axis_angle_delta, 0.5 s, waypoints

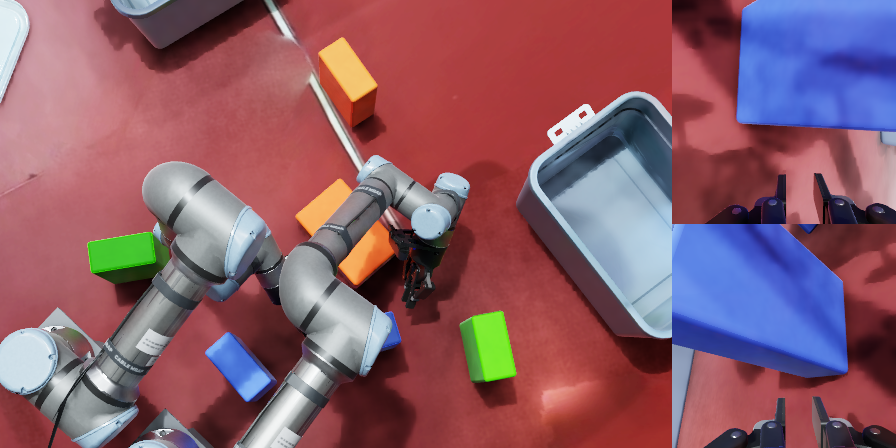R 601 -283 116, -75 -30 -59, 30 64 -71, 24. L 392 -155 120, -23 -72 -65, -30 -59 75, 24. Camera 329 -302 2411, 13 11 -99, 67 -74 0

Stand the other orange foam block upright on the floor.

right position: 8.7 11.3 1.4; rotation: 0.92 -0.32 0.22 42.4
left position: 8.4 6.7 1.4; rotation: 0.86 -0.40 0.31 37.5; gripper: 2.4
